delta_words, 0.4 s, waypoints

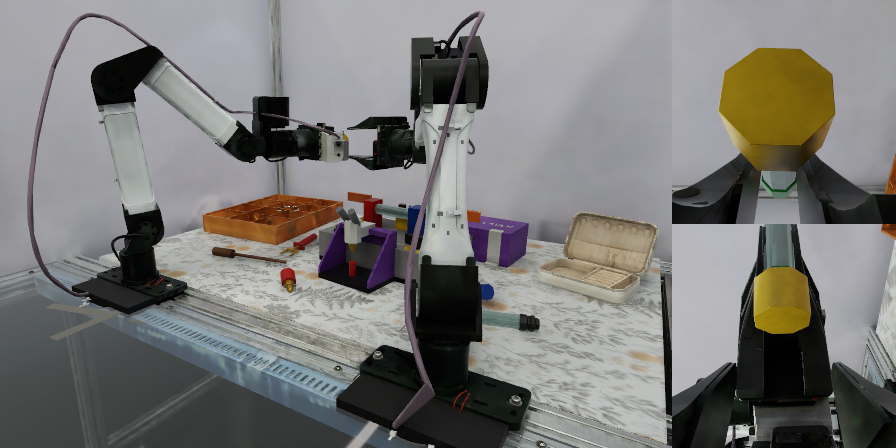R 43 84 1012, -66 2 75, 0 100 -3, 57. L -16 85 1097, 77 1 63, -1 100 0, 21. Camera 350, 0 26 97, 100 1 0

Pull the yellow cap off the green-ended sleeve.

R left 1 up 5 away 1 tipaway 1 close 1 L right 0 close 21
